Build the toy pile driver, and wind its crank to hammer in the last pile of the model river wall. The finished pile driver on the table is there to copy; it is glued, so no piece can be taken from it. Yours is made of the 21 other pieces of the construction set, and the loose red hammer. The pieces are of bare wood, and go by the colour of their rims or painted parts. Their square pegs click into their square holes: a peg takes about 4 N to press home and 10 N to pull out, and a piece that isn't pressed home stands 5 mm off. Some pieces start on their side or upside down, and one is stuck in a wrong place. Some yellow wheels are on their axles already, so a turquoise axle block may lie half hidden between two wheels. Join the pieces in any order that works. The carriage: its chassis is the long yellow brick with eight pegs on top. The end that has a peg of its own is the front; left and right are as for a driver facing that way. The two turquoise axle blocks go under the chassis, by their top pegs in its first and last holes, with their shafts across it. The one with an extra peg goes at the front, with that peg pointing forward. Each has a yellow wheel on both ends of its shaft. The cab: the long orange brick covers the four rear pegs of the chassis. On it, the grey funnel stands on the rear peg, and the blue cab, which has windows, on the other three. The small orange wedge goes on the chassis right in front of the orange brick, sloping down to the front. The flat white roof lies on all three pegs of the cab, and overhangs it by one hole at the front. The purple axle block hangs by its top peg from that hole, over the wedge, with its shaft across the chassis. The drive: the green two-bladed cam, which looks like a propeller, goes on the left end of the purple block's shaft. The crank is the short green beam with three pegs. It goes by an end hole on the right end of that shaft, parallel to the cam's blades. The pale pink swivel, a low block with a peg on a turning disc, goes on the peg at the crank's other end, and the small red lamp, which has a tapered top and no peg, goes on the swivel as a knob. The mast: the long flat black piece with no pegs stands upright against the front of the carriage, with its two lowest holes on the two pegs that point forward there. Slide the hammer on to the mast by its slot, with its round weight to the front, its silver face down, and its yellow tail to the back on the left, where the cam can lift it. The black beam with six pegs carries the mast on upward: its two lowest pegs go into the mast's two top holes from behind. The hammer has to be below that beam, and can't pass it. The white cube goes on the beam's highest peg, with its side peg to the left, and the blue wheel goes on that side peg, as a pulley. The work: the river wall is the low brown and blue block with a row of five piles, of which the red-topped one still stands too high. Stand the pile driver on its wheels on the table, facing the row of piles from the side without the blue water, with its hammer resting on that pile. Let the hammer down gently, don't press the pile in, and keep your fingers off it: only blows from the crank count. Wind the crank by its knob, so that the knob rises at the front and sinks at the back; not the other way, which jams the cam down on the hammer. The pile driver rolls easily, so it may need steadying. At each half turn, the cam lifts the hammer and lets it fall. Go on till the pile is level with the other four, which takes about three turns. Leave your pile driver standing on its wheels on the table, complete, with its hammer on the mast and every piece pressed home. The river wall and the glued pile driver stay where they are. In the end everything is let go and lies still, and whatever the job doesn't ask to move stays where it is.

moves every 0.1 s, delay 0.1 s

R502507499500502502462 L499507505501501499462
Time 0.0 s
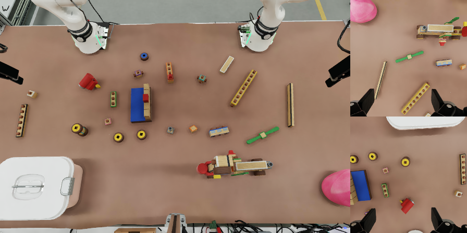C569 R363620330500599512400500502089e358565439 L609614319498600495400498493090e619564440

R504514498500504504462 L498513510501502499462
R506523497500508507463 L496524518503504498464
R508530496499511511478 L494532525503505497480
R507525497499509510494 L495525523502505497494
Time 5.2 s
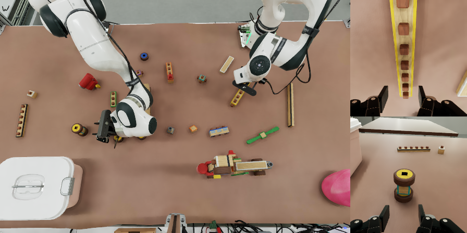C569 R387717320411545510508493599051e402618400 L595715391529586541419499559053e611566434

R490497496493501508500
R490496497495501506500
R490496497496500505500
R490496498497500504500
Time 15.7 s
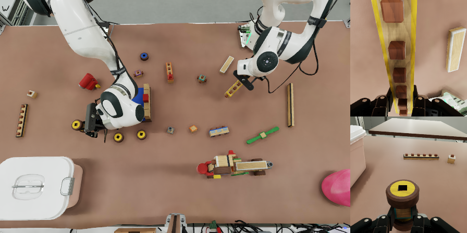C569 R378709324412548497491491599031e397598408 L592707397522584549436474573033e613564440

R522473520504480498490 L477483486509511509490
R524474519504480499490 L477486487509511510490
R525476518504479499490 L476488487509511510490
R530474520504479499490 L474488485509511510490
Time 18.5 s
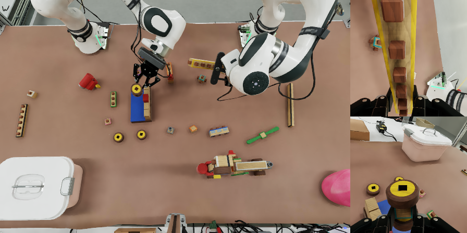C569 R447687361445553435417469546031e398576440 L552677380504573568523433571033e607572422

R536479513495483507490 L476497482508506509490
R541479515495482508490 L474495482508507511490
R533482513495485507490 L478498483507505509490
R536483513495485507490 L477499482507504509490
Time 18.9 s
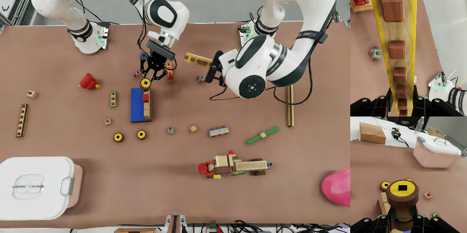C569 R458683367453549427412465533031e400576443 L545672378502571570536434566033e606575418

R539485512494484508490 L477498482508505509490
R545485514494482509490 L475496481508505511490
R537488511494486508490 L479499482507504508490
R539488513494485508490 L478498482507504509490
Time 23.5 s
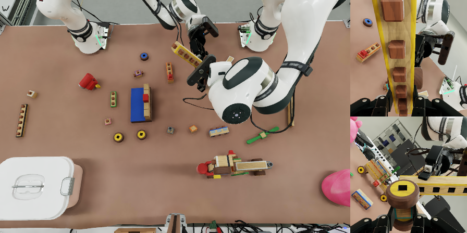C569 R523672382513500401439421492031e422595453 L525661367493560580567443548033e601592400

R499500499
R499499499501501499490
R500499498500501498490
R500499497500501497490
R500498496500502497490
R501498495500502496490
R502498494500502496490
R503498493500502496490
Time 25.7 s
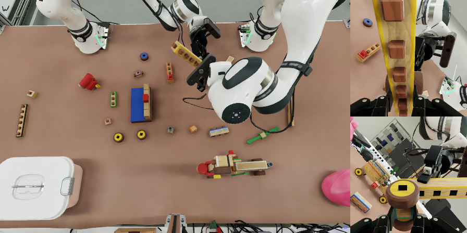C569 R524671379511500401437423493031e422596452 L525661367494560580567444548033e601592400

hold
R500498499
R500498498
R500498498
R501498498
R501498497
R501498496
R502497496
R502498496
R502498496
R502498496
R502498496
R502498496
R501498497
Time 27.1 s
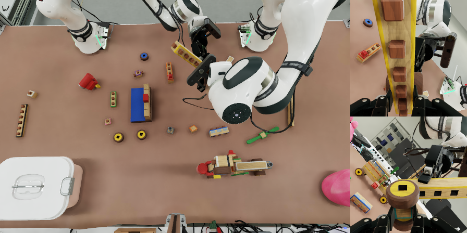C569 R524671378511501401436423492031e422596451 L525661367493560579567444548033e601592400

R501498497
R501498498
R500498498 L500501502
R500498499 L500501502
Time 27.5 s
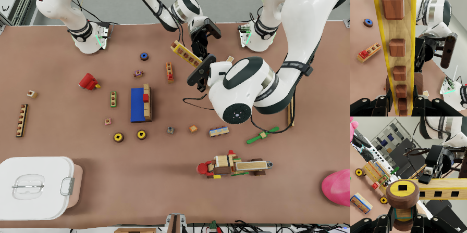C569 R525671378511501401436423492031e422596451 L525661366493560579567444549033e601592400

R500498499 L500501502
R499498499 L500501502
hold
hold
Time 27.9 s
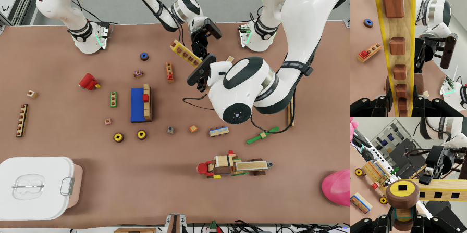C569 R525671377511501401437423492031e422596451 L525661367493560579567444548033e601592400

L500501501
L500501501
R499500502
R499500502
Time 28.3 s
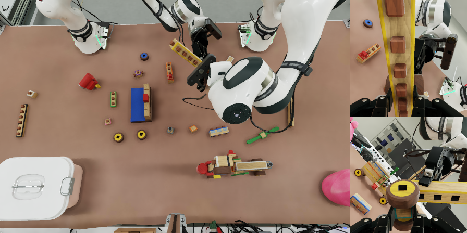C569 R525670377511500401437423492031e423596451 L525661367493560580567444548033e601592400

R499501501497503498490
R500501501494506496490
R501501500494506496490
R501500499495505496490
R501497494496504497490 L500501502
R500494489497503497490 L499502504
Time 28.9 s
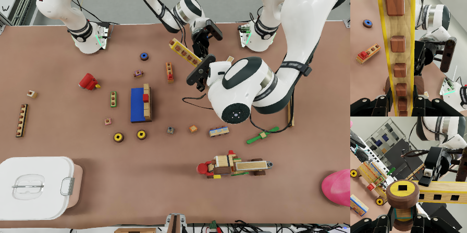C569 R525671377508496400435424498031e425600451 L524661367493560580567444548033e601592400

R499490485497503497490 L497502507501501500490
R498487481497503497490 L495503510
R498487481497503498490 L495503511
R498487482497503498490 L495503511
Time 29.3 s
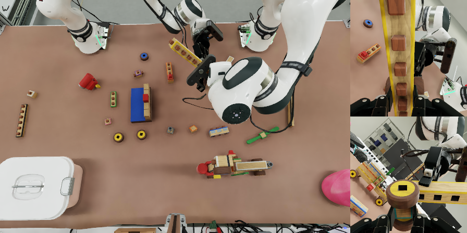C569 R525671376507496400435424498031e425601451 L524661367493560580567444548033e601592400

R498487482497503498490 L496502511
R498489486498502498490 L497502509
R499491489498502498490 L498501508
R499492492498502498490 L499501506
R499494494 L500501505501501500490
R499495497498501498490 L501500503
R499497500 L502500502
R499497501499501499490 L502500501500500500490
R499497501 L502500501
R499498501 L502500501
R499497501 L502500501
R499497501 L502500501
R499497501 L502500500
R499497501 L502500500
R499497501
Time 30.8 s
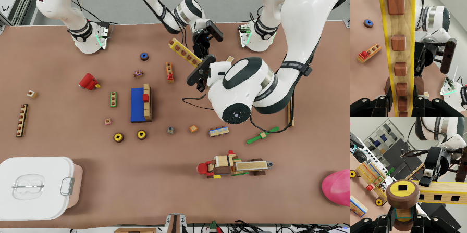C569 R525671376507495400435424499031e426601451 L524661367493560580567444548033e601592400

R499498500
R498498500
R498498500
R498498500
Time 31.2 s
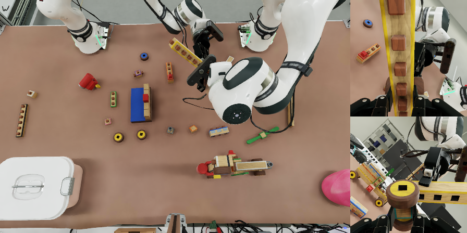C569 R526671376507495400434424499031e426601452 L525661367493560580567444548033e601592400

R497498500
R497498500
R498498500
R498499499
R498499499
R498499499
R498499499
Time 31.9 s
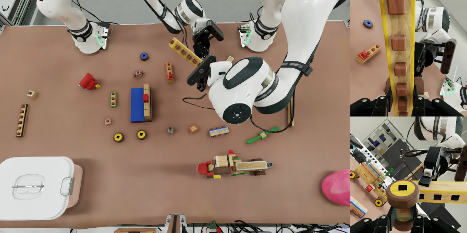C569 R526670376507495400434425499031e426601452 L524661367492560580567444548033e601592400

R499500500497502498490 L501501499
R499500500495504496490 L501501500
R499497496494504496490 L501502502
R500495491495504496490 L500503505501501499490
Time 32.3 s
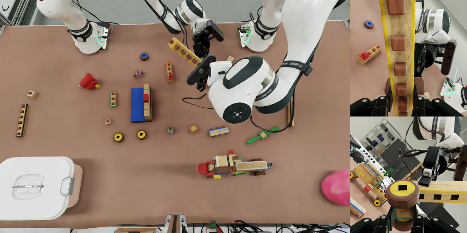C569 R525670376504492400433426503031e427603452 L524660367492560579567445549033e601592400

R500492487497503497490 L500504507
R499489483497502497490 L499504509502502499490
R498486480498502497490 L498505511502503499490
R498483477497502497490 L497505514502503499490
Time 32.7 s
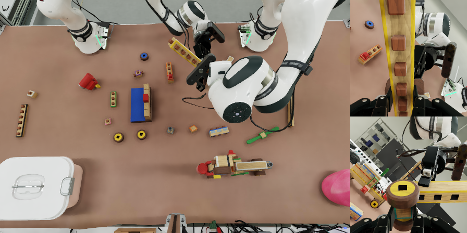C569 R526670375503491400433426505031e428605452 L524661367492560579567445549033e601592400

R498484477497502497490 L497506514503503499490
R498484478498502497490 L497506515503503499490
R499488484498501498490 L499506513503503499490
R499490488 L500505511503503499490
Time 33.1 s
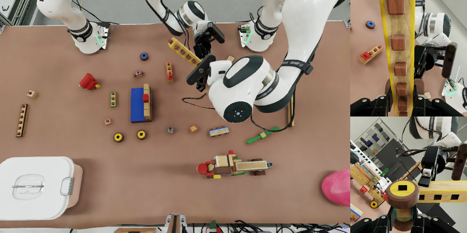C569 R526670375502491400432426505031e428605452 L524661367492561579567445549033e601592400

R499492491 L501505509502502499490
R499494494499500499490 L502504507502502499490
R500495496 L502504506502502499490
R500497499 L503503504
R500498501 L504502502
R500500503 L505502500
R500500503 L505502500
R500500503 L504502500
R500500502 L504502499
R500500502 L504501499
L504501499
L504501498
L503502497
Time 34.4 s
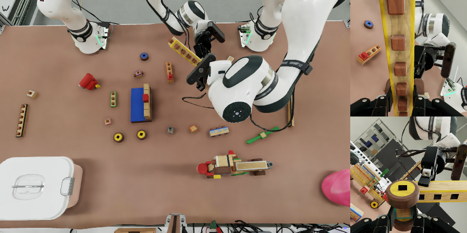C569 R526670376502490401432427506031e429606453 L524660368492560580567444549033e601592400

R498500499 L503502497
R498500498 L502502496
R498500498 L502502496
R498500498 L502502496
R498500498 L502502497
R498500498 L502502497
R498500498 L502502497
R498497494 L501503500
R497494489 L499504503
R497491484499501499490 L498505507
R497487480 L497506510502502499490
R497484476499501498490 L496507513502503499490
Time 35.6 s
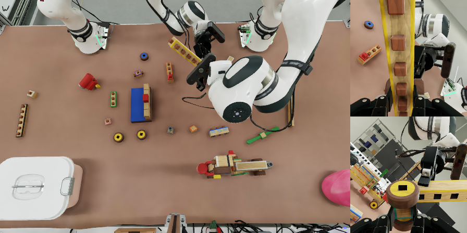C569 R525670375502489401432427507031e429606453 L524660367492560579568445549033e601592400

R498482473499502498490 L496508516503503499490
R498482474 L496508517503503498490
R498482474 L496508517503503498490
R499486481499501499490 L498507514503503498490
R500489486 L500507511502503498490
R500492491500500499490 L501506509502502498490
R500494494 L502506507502502498490
R500496496500499500490 L503505506502502498490
R500497499 L504505504
R500499501 L504504503
R501500504501499500490 L505504501501501498490
R501502506 L506503500
R501501506 L506503500
R500501506 L505503500
R500502506 L505503499
R500502505 L505503499
R500502505 L505503499
R500501505 L505503499
R500502505 L505503499
R500502505 L505503499
R500501504 L505502499
R499501504 L504502498
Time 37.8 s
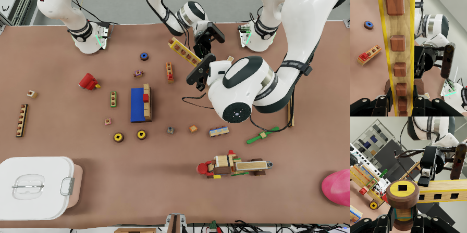C569 R526670376502489401431428506031e429606453 L524661368492560580568444548033e601592400

R499501503 L504502497
R499500502 L504501497
R499500502 L503501496
L503501496
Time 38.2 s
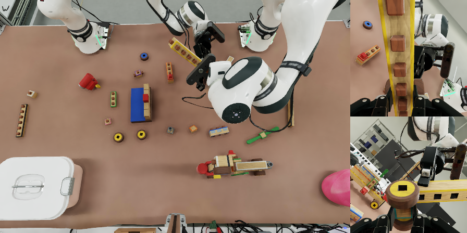C569 R526671376502489401431428506031e429606453 L524661368492559580568444548033e601592400

L503500496
L503500496
L503500496
L503500496
L503500495
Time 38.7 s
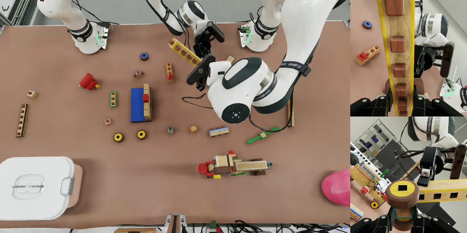C569 R525671377502490401431427506031e429606453 L524661368492559580568444548033e601592400

L503500495
L503500495
R500500500 L503500495
R500500500500500500533 L503500495
R500500500500500500533 L503500495
R500500500500500500533 L503500495
R502502501501500500525 L503500495
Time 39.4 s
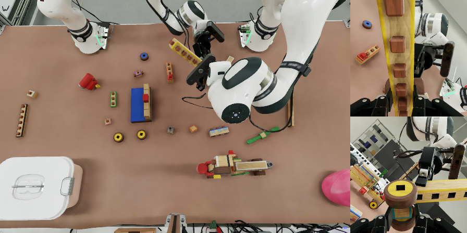C569 R525670376502489401431428507044e428605453 L524661368493559580567443548033e601592400

R504506501502499500513 L500498496
R505508501 L497496497
R505509501 L496496498
R505508501 L496496498
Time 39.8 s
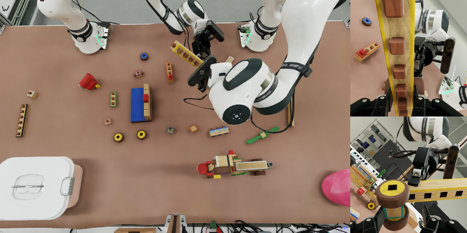C569 R524669377501488401431428508064e428605453 L526662367494560580567443548033e601592400

R505508500 L495496500
R504507498 L495497501
R503505498 L496497502
R502504497 L496498503
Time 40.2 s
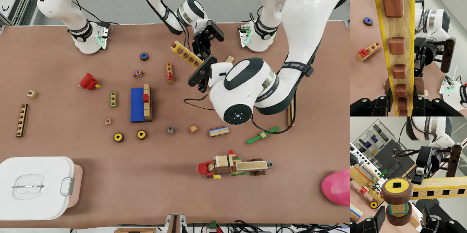C569 R525670377502490401431428506064e428605453 L526661366493560579567443549033e601592400

R502502497 L496498503
R501502497 L497498502
R501501497 L497498502
R501501497 L498498501
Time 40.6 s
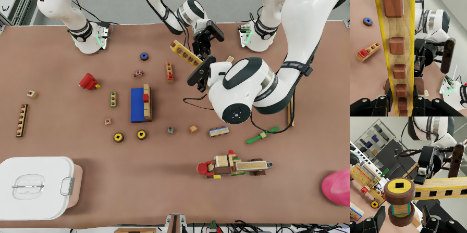C569 R525670377502490401431428506064e428605453 L525661367494561579567444548033e601592400

R502501498 L499499501
R502500499
R502500500
hold
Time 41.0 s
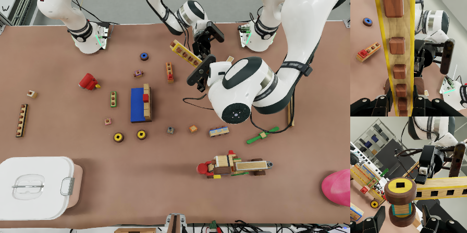C569 R525671377502490401431428506064e428605453 L525661367494561579567444548033e601592400

hold
hold
hold
hold
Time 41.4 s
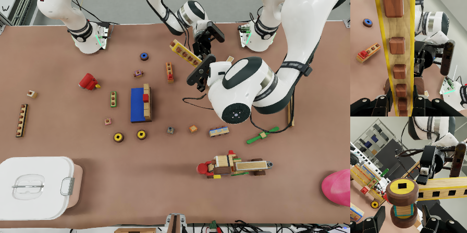C569 R526671377502490401431428506064e429606453 L525661367493560580567444548033e601592400

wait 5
R500500509 L501505500499500498490
R499501517 L502509499497500495490
R497502528 L503516498494500491490
R494502536 L505523496491500487490
R484500535 L508530494487500483490
R474499531 L510533493485501480490
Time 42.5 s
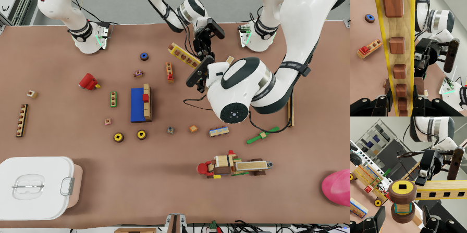C569 R526672385503491400431428505064e429605456 L525665367496563577561440552033e599592400

R461496520 L512533492482500478490
R450492512 L514531491481500477490
R442488505 L515529491480499477490
R438485501 L517526491480499478490
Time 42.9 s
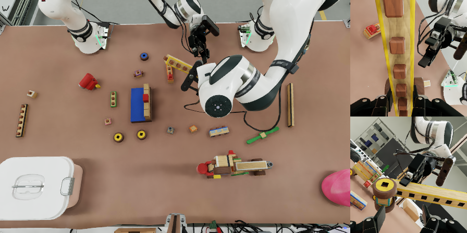C569 R519674390501490400432427506064e427603458 L526674366507571570549437560033e596592401

R449485500 L516517492483500483490
R448485498 L517515492483500484490
R446486496 L518515490482500484490
R452489496 L518513490483500485490
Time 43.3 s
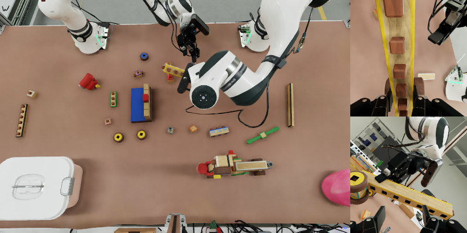C569 R507672390501490401432427506064e422594458 L527681365517578561537438569033e593591404

R449488496 L517514491483500485490
R447488495 L517515490482499485490
R450488496 L516513490483500486490
R447488495 L517513490482500487490
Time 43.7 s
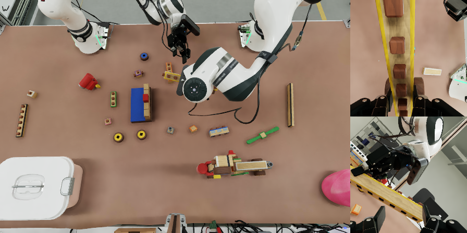C569 R495671388501489401432427507064e416587458 L528687364525582551527443578033e591590406

R445488495 L517512490481500486490
R447488495 L516511489481500487490
R446488494 L516510489481500487490
R444488494 L515510489481500488490
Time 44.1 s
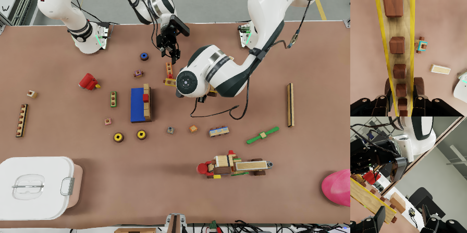C569 R482669386501489401432427508064e410581457 L530693363533585542518451585033e589589408

R445489494 L515510488481500488490
R444489495 L515510488480500488490
R443489495 L515510488480500488490
R445488496 L514509488480500489490
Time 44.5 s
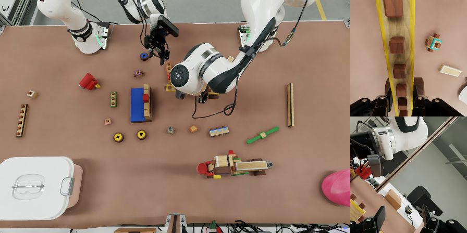C569 R468667384500489401432427508064e403576457 L532699362541586531509462592033e586588411

R444488496 L514511488478500489490
R443488497501498499500 L514513487476500488490
R450489498501497499500 L513514487475501489490
R457490499501497499500 L512513488476501489490
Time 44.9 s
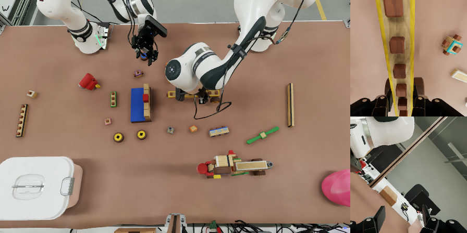C569 R454666383500489401432427508064e395571458 L533706361548586518502478598033e583588413

R471491500501497498500 L510511489479502491490
R483492500501497498500 L508509488482502493490
R491493500501497498500 L506510487487503495490
R494494500 L505511486491504497490
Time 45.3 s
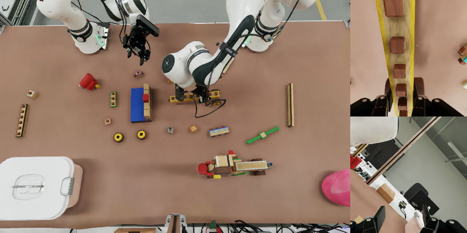C569 R447665383500490401432427507064e389568459 L535712362555583505498496600033e580589415

R495494500 L504512485494504498490
R495494500 L504512484495504498490
R495494500 L503510485495505498490
R497495499 L502509485495505498490
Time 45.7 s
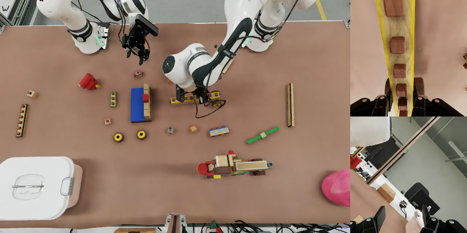C569 R446665383501490400432427507064e387567459 L536715362555583504498497600033e579589415

R500496499 L501508486495505498490
R502498499 L501505486495505498490
R503500500 L501504486495504498490
R503501500 L501503486495504498490
